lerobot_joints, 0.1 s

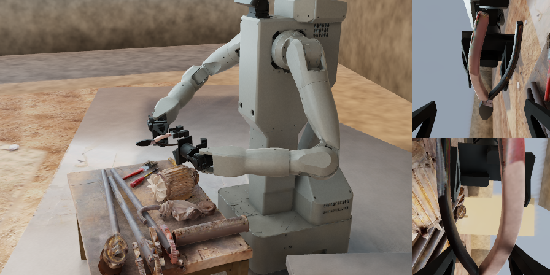R joints -37 -51 68 96 49 38 -20, 508 -26 208, 10 99 -4, 0 4 100, 51. L joints 2 38 -27 -104 -53 -45 -2, 479 43 217, 26 -96 4, -6 -6 -100, 89. Camera 959 1764 889, -32 -88 -34, -94 34 0
{"right_j1.pos": -36.7, "right_j2.pos": -51.3, "right_j3.pos": 67.9, "right_j4.pos": 96.1, "right_j5.pos": 48.6, "right_j6.pos": 38.0, "right_j7.pos": -20.4, "right_grip.pos": 56, "left_j1.pos": 1.8, "left_j2.pos": 38.1, "left_j3.pos": -27.1, "left_j4.pos": -104.3, "left_j5.pos": -52.6, "left_j6.pos": -44.6, "left_j7.pos": -2.5, "left_grip.pos": 99}

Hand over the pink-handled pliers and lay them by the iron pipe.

{"right_j1.pos": -38.5, "right_j2.pos": -51.6, "right_j3.pos": 69.4, "right_j4.pos": 96.3, "right_j5.pos": 48.0, "right_j6.pos": 38.1, "right_j7.pos": -22.0, "right_grip.pos": 10, "left_j1.pos": 5.0, "left_j2.pos": 40.5, "left_j3.pos": -30.9, "left_j4.pos": -103.9, "left_j5.pos": -54.4, "left_j6.pos": -43.9, "left_j7.pos": -4.6, "left_grip.pos": 99}
